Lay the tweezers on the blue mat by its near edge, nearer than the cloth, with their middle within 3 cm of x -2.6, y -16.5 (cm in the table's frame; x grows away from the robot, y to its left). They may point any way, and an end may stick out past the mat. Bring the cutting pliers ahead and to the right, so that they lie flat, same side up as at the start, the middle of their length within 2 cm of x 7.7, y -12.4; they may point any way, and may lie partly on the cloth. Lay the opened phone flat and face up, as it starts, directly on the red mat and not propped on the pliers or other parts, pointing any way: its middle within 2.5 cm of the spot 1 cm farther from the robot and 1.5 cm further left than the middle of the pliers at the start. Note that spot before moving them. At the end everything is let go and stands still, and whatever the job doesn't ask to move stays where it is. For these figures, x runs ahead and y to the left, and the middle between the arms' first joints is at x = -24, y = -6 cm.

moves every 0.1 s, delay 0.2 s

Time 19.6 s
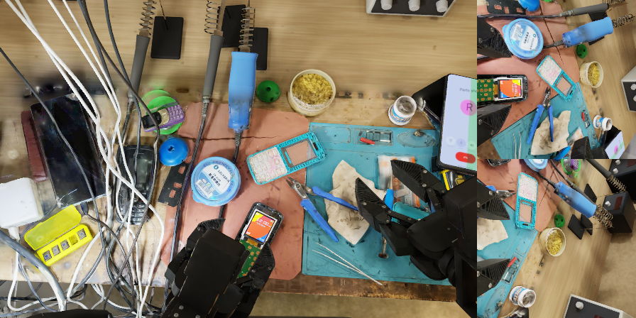C575 R548670292464561570589500546051e599641173 L502675272535571562587500451062e427645181

hold
hold
hold
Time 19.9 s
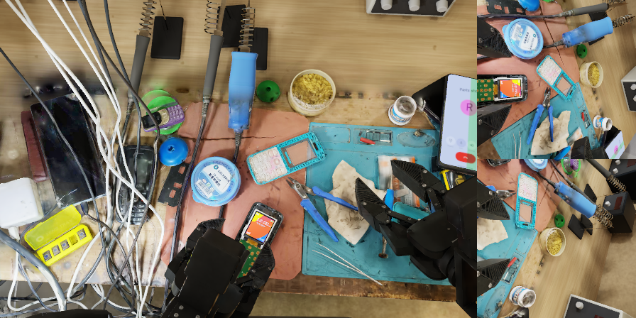C575 R548670292464561570589500546051e599641173 L502675272535571562587500451062e427645181

done
